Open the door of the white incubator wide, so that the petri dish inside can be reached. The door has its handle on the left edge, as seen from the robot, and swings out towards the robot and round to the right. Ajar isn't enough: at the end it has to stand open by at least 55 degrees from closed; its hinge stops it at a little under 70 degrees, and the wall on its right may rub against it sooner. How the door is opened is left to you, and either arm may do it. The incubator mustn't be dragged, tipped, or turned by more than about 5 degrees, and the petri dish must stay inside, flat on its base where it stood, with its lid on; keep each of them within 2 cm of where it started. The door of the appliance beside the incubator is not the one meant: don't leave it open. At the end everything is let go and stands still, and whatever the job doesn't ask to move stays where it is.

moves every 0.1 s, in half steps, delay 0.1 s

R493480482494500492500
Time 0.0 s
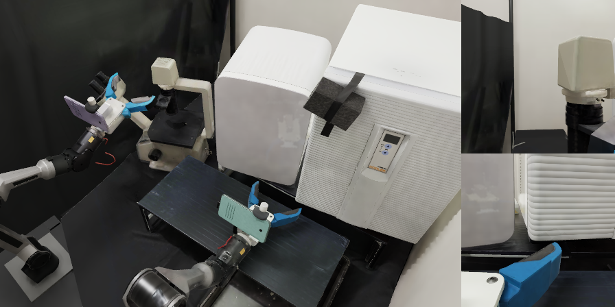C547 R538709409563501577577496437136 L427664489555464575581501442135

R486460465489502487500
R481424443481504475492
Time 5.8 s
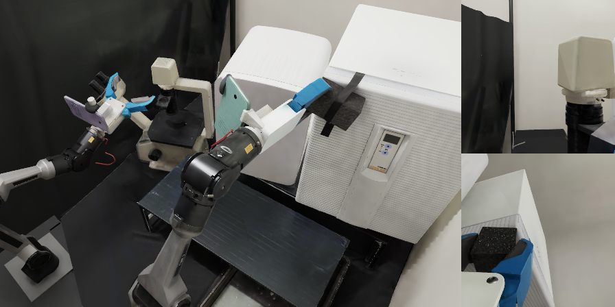C547 R546606396567496574516403481055 L427664489555464575581501442135

R498500502500500500495
R498500502500500500495
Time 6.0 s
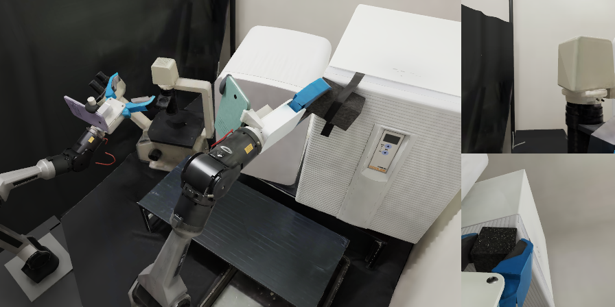C547 R546606396567496574516403481055 L427664489555464575581501442135

R496500492500500502507
R493500480498502502500
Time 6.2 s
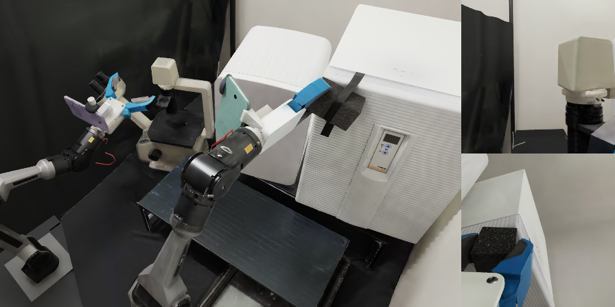C547 R546606396567496574516403481055 L427664489555464575581501442135

R488500463496504502500
R483502445496506502500
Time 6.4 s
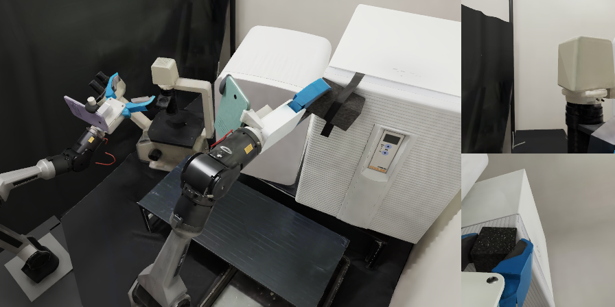C547 R545606396567497574516403481055 L427664489555464575581501442135

R482502421494510500500
R481500405492512496500
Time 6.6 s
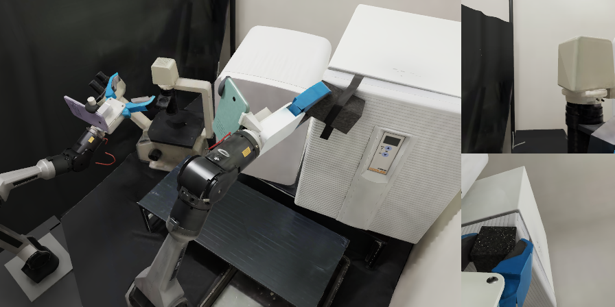C547 R545606392568498573517403481055 L427664489555464575581501442135

R484500393490516495500
R488500385488520493500
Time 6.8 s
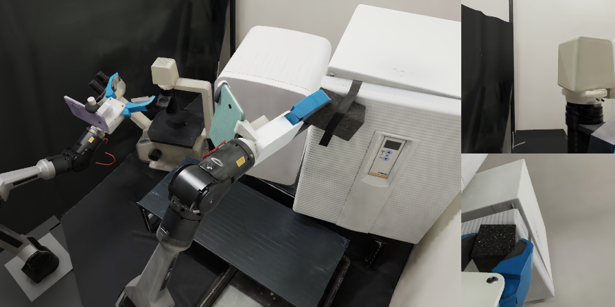C547 R544606385570498571517403481055 L427664489555464575581501442135

R495498378488524493500
R501498376487526491500
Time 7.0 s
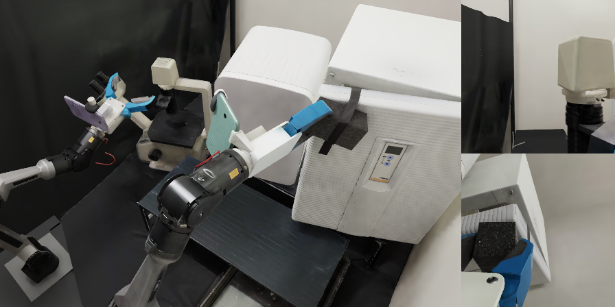C547 R543606377574499568515403483055 L427664489555464575581501442135

R509498373485530491500
R517496375485532489500
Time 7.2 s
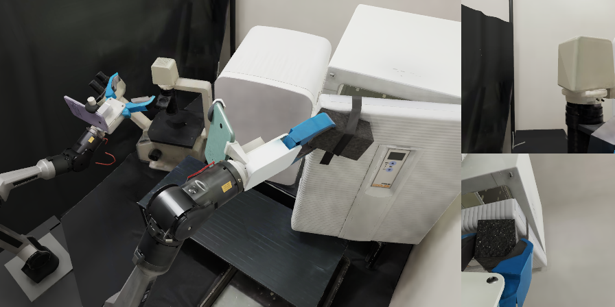C547 R543606368578500563512402485055 L427664489555464575581501442135

R527496376485534489500
R535496376483536489500
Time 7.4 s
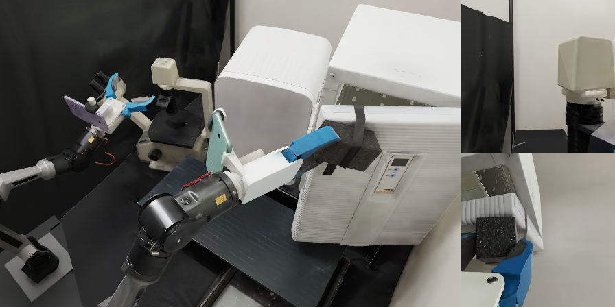C547 R544606358582501557509401488054 L427664489555464575581501442135

R543496381483536489500
R550494385483536487500
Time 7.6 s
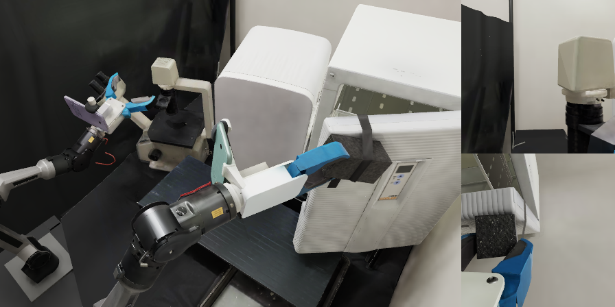C547 R545606351586501551507401491054 L427664489555464575581501442135

R556494391483536489500
R562494398483534489500
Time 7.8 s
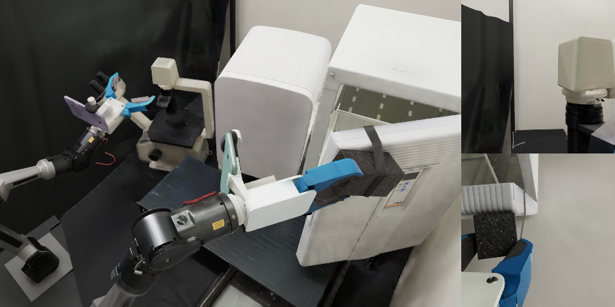C547 R550607339591501540503400496053 L427664489555464575581501442135

R569494406483530491500
R575494410483528491507
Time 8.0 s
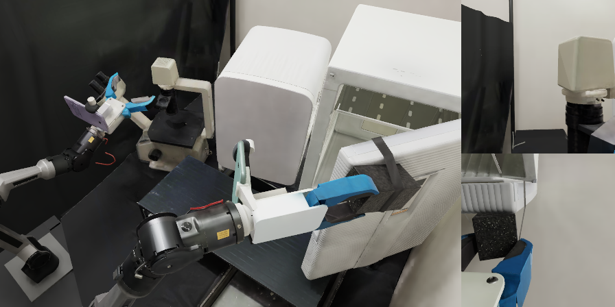C547 R554607330595501531501400501053 L427664489555464575581501442135

R574494422486522493500
R571496438486518493500
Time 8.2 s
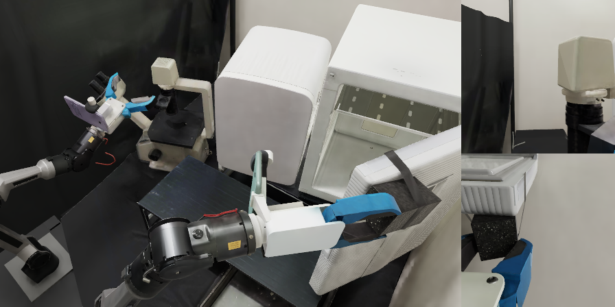C547 R559607322597501523500400505053 L427664489555464575581501442135

R563496452486512495500
R560498463488510497500
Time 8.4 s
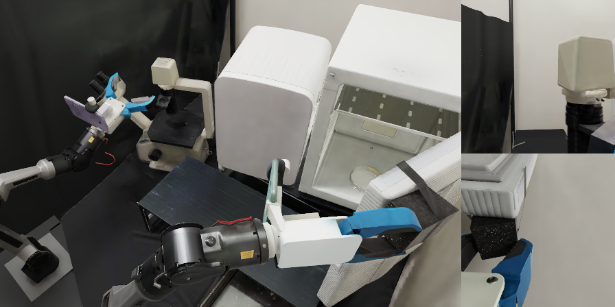C547 R564606315599500517499400508053 L427664489555464575581501442135

R549500479492504496500
R538500492494502498500
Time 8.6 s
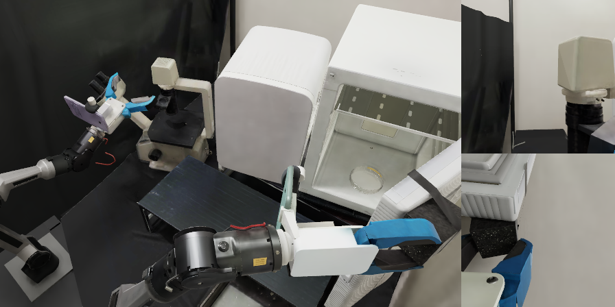C547 R568606311599500513499401511053 L427664489555464575581501442135

R526500503
R521502509
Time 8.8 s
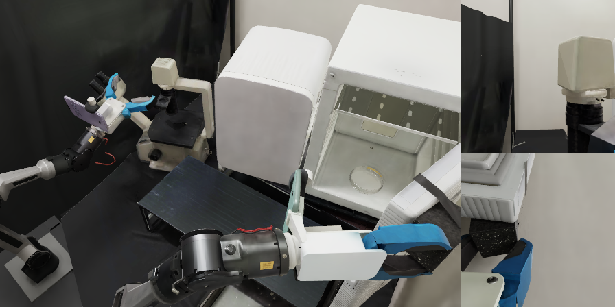C547 R570606310599500512499401512053 L427664489555464575581501442135

R515502513
R515502515
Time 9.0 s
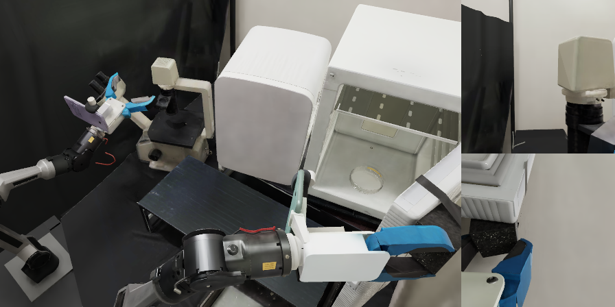C547 R570606309599500511499401512053 L427664489555464575581501442135

R515502515
R513500515498496498500
R515502515
R515502515
R513502513498496498540
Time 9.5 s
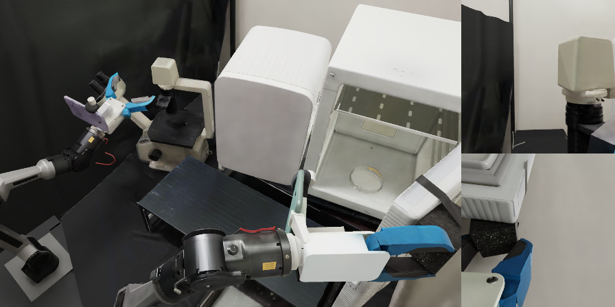C547 R570606309599500511499401512053 L427664489555464575581501442135

R511502513498496498540
R492502502500498498540
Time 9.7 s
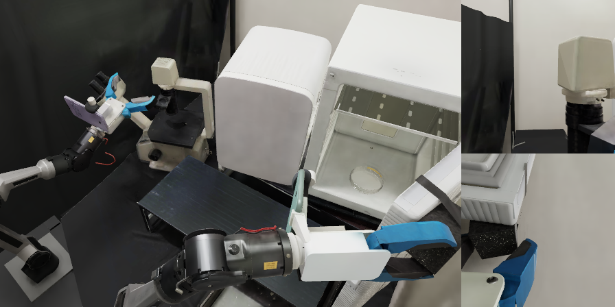C547 R571606310599500512498401513076 L427664489555464575581501442135

R470502494500502498540
R443496483500504496535
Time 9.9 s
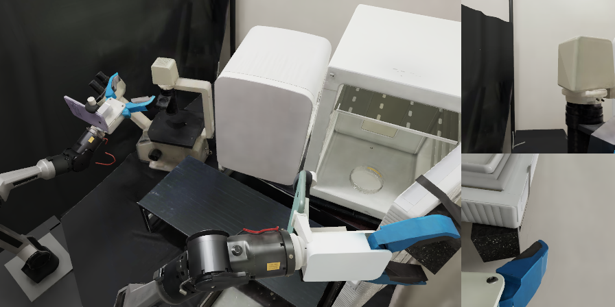C547 R571608310599501512500401513108 L427664489555464575581501442135

R418484471502508492518
R414480467501510488505
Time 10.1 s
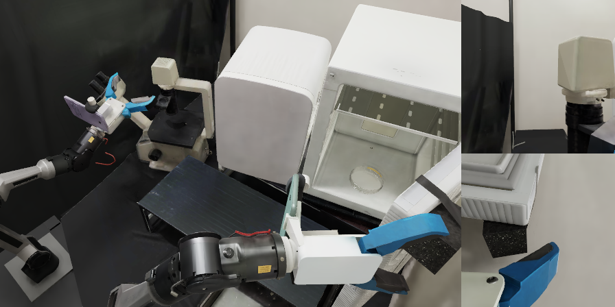C547 R567609309599502511500401513132 L427664489555464575581501442135

R418482471501510490500
R439486477500508492500
